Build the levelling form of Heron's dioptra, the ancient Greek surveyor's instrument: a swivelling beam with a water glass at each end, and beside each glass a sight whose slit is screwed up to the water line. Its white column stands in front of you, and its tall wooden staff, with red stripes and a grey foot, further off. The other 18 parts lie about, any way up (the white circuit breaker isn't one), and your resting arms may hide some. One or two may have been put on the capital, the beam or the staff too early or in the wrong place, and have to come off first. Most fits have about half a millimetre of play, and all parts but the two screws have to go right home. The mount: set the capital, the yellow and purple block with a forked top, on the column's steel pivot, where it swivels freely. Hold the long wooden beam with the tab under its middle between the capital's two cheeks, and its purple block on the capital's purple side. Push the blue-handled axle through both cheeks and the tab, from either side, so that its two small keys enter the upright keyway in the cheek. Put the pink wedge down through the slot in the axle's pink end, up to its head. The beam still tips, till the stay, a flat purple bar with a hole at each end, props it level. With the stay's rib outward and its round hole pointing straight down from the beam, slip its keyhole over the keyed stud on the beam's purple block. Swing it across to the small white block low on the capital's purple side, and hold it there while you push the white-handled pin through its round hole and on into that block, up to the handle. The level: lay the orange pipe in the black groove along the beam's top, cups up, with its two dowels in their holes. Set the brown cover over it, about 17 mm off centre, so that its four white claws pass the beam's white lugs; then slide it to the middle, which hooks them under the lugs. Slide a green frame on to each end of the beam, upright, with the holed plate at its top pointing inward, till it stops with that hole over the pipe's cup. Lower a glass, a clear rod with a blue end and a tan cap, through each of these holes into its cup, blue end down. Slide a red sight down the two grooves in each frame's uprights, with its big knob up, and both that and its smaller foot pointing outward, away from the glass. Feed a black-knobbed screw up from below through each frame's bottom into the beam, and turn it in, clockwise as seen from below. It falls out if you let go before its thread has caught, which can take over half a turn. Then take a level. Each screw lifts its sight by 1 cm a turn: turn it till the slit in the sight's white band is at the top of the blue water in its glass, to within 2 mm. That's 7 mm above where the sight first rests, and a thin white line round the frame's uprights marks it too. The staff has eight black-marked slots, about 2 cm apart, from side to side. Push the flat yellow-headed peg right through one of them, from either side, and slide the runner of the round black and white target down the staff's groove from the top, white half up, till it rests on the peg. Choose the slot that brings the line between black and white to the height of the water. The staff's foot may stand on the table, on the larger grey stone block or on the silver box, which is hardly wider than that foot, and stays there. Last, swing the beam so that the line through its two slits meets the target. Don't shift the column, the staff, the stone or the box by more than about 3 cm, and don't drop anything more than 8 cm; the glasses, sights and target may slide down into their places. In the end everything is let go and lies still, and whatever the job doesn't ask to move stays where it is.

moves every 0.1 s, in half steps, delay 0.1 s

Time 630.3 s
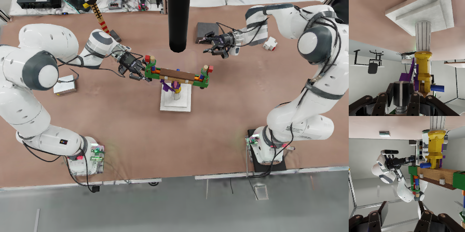C573 R533716412408485463537503407054e634641361 L468733375580529448553504584028e381630330

L496496498508456501490
L496496498510456501490
L496496496510456501490
L494498494508456501490
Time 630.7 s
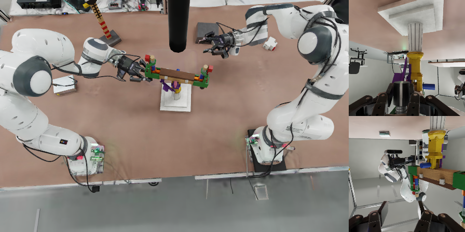C573 R533716412408485463537503407054e634641361 L469733376589528463537503593028e379627323

L494498494508456499490
L495504492506456496490
L495508492506458496490
L493512490506460496490
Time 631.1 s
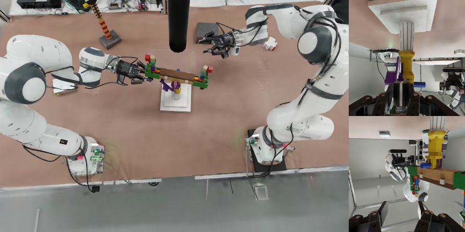C573 R533716412408485463537503407054e634641361 L469733377595525484516502599028e378623317

L491514489506462498490
L491516487506470500490
L489516485506478504490
L489512485506486506490
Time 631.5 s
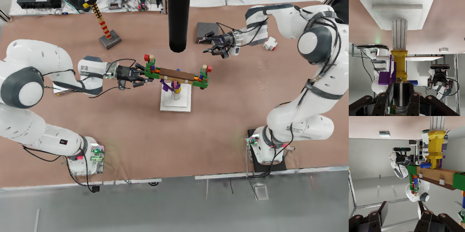C573 R533716412408485463537503407054e634641361 L470734377598521496503502600028e378623314

L489510487506490506490
L489510487508492507490
L489510487508492507490
L489510485508492507490
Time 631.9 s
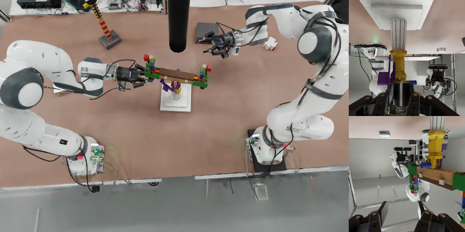C573 R533716412408485463537503407054e634641361 L470734377598521499501502600028e378622313

L489508483506494506490
L491506485504496506490
L495504490
L496504496
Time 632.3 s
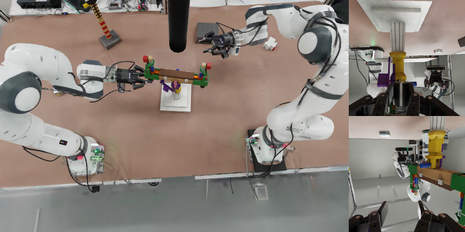C573 R533716412408485463537503407054e634641361 L469734376597523502498499600028e378621310

L496504500
L498504504
L498504506
L498504506
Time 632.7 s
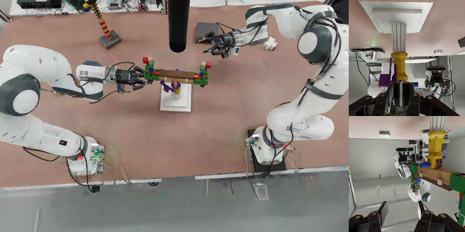C573 R533716412408485463537503407054e634641361 L469735375597524503498499600028e378621309

L498504506
L498504506
L498504506
L498504506
L498504506
L497504508
L499504510498498500490
L499502516498494502490
L501502522498490504490
L504500532498486504490
L506498536498482506490
L509498541498482504490
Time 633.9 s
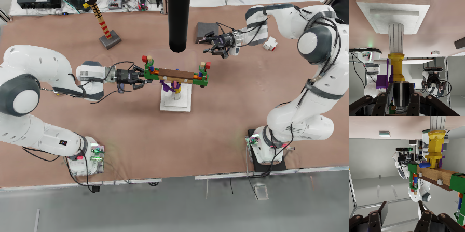C573 R533716412408485463537503407054e634641361 L468735377597525506493499600028e378621309

L511496543498482504490
L513496543498482502490
L517496545500482502490
L519498545500484502490
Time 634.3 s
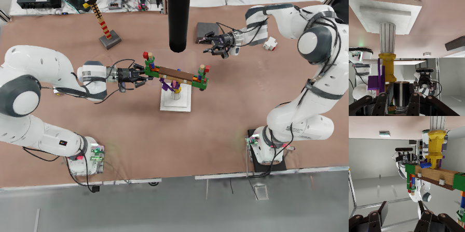C573 R533716412408485463537503407054e634641361 L469735382595526515485500599028e378621309

L521498545500484502490
L525498548498484500490
L527498548498482500490
L529498548498482498490
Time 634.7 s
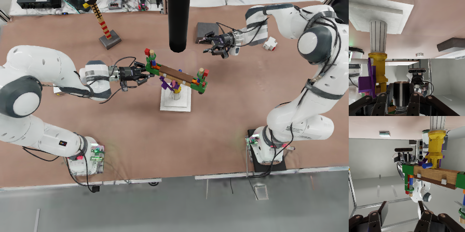C573 R533716412408485463537503407054e634641361 L471735387594526523477499597028e379621309

L531500546498484498490
L533500544498484500490
L533500542498484500490
L535500540498484500490
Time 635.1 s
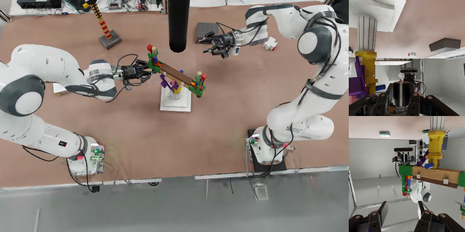C573 R533716412408485463537503407054e634641361 L474735392592526531468500595028e381622311

L538500538498484498490
L540500537498484498490
L540500537498484500490
L540500533498486500490
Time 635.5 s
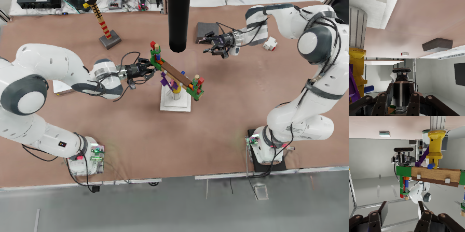C573 R533716412408485463537503407054e634641361 L477735397589526539460500592028e383623312

L538500529498488500490
L533500522498492500490
L529502518498494500490
L523502514
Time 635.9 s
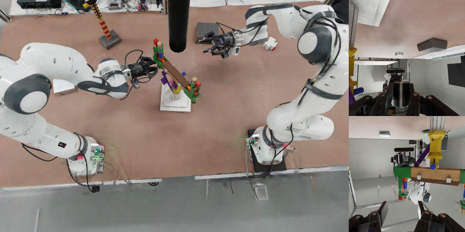C573 R533716412408485463537503407054e634641361 L480735400586526544454500589028e384623314

L519502509
L516502507
L516502505
L514502505
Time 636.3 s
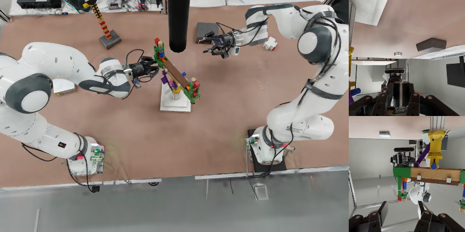C573 R533716412408485463537503407054e634641361 L481735401585526545453500588028e385624315

L510502503
L506502500
L502502498
L500502496
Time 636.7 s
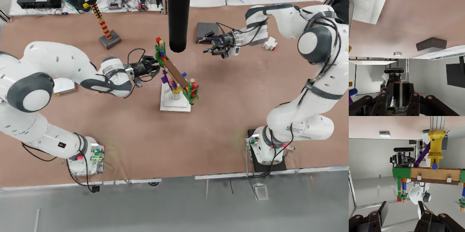C573 R533716412408485463537503407054e634641361 L483735402585526545453500588028e385624316

L500500494
L500500494
L500500494
L500500494
L500500494
L500500494
L500500494
L500500496498500500526
L500500496498500500526
L500500496498500500526
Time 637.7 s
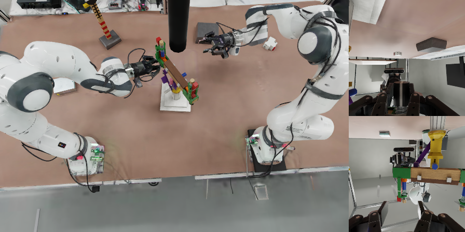C573 R533716412408485463537503407054e634641361 L483735402585526545453500588032e386624316

L498496498500500498519
L493486510502498496507
L489484515
L489484515
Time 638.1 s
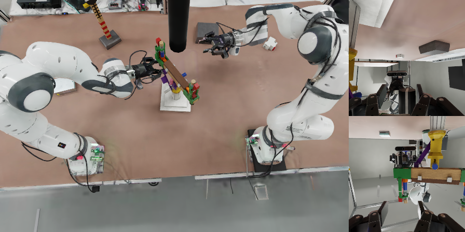C573 R533716412408485463537503407054e634641361 L484737399585528544454501589054e386625316

L489484515
L491484511
L493486508
L498490502
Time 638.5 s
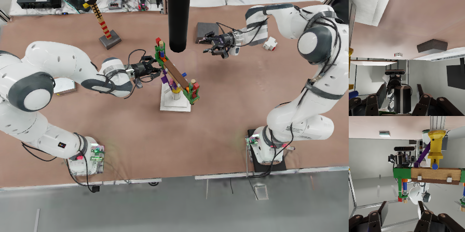C573 R533716412408485463537503407054e634641361 L483736401585527545453501588054e386625316

L500492498
L500496496
L500502496500502500500
L500510496500510500500
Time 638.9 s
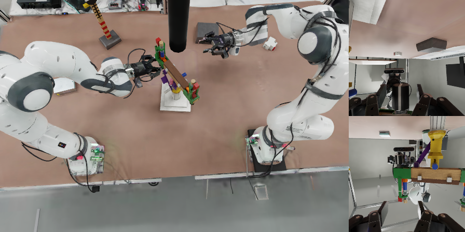C573 R533716412408485463537503407054e634641361 L483735402585526545453501588054e386624316

L500516496500516500500
L500520494500532502500
L500526494498546502500
L500528496496560502500
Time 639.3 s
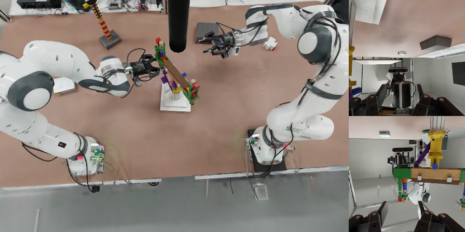C573 R533716412408485463537503407054e634641361 L483734400589525538461499592054e385625317

L504528504496570502500
L507532508496578502500
L509534511496582502500
L511538513496584502500
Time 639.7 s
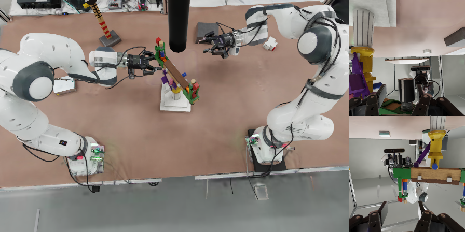C573 R533716412408485463537503407054e634641361 L482733398597525503497498600054e383628324

L511540513496584504500
L511542515496586504500
L509544517496586504500
L507544518498586504500
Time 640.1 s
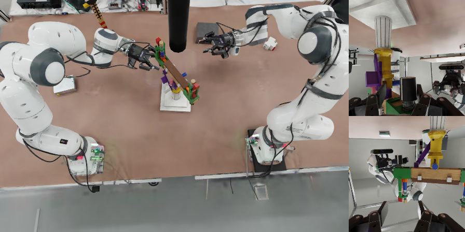C573 R533716412408485463537503407054e634641361 L482732396589525461540498591054e384638339

L503548520498588506500
L503550522498582506500
L507552522500576506500
L509554523502558506500
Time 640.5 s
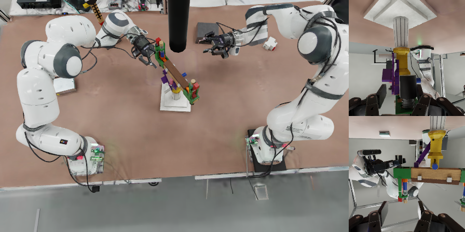C573 R533716412408485463537503407054e634641361 L481731395565524427575498566054e388655353

L509556521502542506500
L505554518502524506500
L499548516501514508500
L495542514503508508500
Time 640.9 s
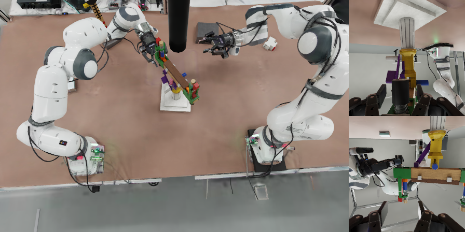C573 R533716412408485463537503407054e634641361 L483733396549523416587498550054e394673361

L491536509503506508500
L493534508501504508500
L494536504501504508500
L498532504
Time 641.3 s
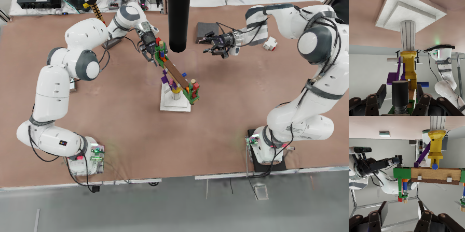C573 R533716412408485463537503407054e634641361 L482734397547525415588499548054e395676362

L500524504
L502512502
hold
L500496500
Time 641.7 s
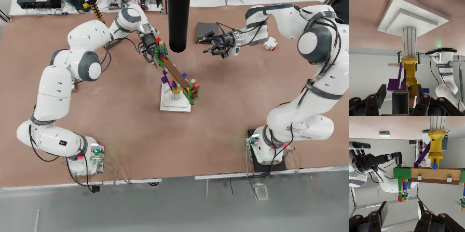C573 R533716412408485463537503407054e634641361 L482738398546525415588501547054e395680362

L500494500
L498496498
L498498498
hold
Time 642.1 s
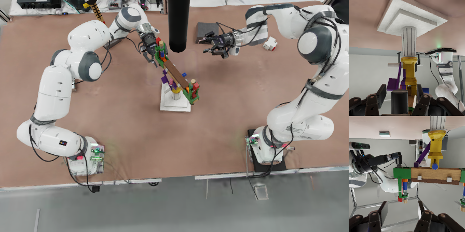C573 R533716412408485463537503407054e634641361 L482738398545526415588500547054e396680362

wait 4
L496496494502498500500
L495494492502496500500
L495494492
L494498496
L494500500504494500500
L494504504504494498500
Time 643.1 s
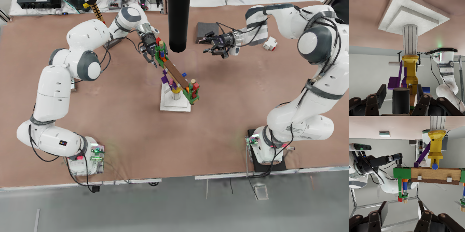C573 R533716412408485463537503407054e634641361 L482737397545526415588501547054e395677362

L494504504504496498500
L494504504
L496504504
hold
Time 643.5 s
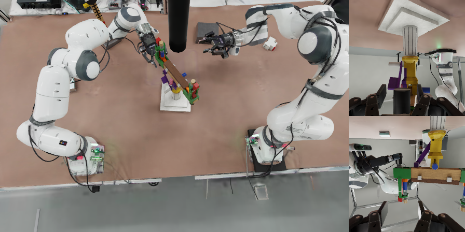C573 R533716412408485463537503407054e634641361 L481737397546527415588501548054e395676362

hold
hold
hold
hold
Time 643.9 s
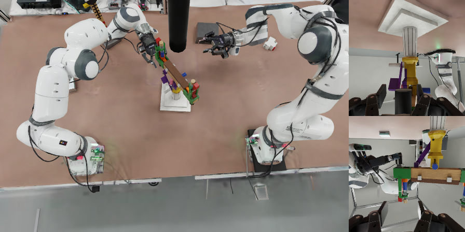C573 R533716412408485463537503407054e634641361 L481737397547527416587500549054e394675361

L502500500500500500460
L502500500500500500460
L502500500500500500460
L502500500500500500462
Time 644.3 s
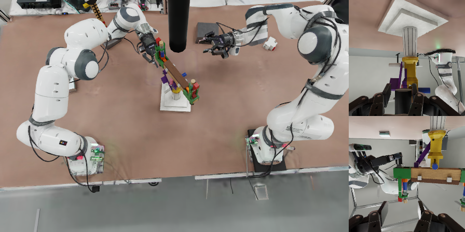C573 R533716412408485463537503407054e634641361 L481737397547527416587500549033e394675361

L502500500498500500472
L502500500498500500472
L502500500498500500472
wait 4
L502500500498496500490
hold
L504500500500486500490
L504500502500476500490
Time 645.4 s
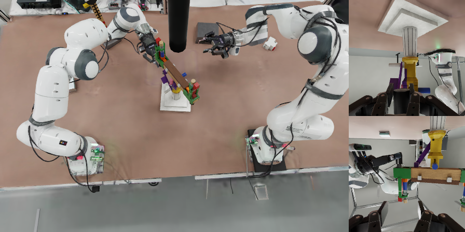C573 R533716412408485463537503407054e634641361 L481738397547527416587500549028e394674361

L502498500500464500490
L496496496500454500490
L491494491502446500490
L485494489502440502490
